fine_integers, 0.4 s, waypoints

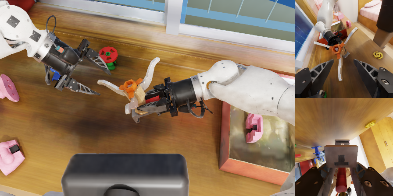R 385 4 141, -16 95 -27, -95 -8 29, 30. L 401 114 225, -21 -73 -65, -87 44 -23, 60. Camera 0 -25 854, 49 2 -87, 2 -100 -1
38513,374,14092,-13794,15846,13637,2982,40112,11436,22475,11539,-21280,8008,5985

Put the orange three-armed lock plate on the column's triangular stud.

38467,639,14350,-13152,16609,14171,0,41177,13408,22106,12729,-20706,7687,5992
